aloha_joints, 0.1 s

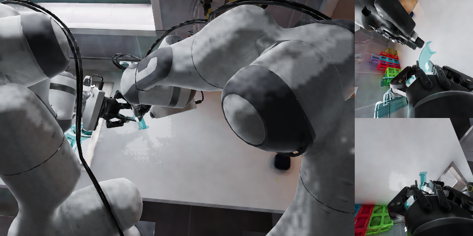R joints 29 18 15 -129 35 155 -23, 401 198 304, -7 38 -92, -53 77 35, 43. L joints 28 22 0 -137 -63 114 33, 429 247 268, 15 -83 -54, -64 34 -69, 37. Camera -106 -12 1117, 53 11 -84, 10 -99 -6
[0.480, 0.387, 0.008, -2.388, -1.104, 1.993, 0.569, 0.42, 0.506, 0.314, 0.254, -2.253, 0.603, 2.706, -0.396, 0.50]

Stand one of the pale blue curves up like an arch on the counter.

[0.485, 0.393, 0.007, -2.384, -1.094, 1.986, 0.571, 0.00, 0.506, 0.314, 0.254, -2.253, 0.603, 2.706, -0.396, 0.49]
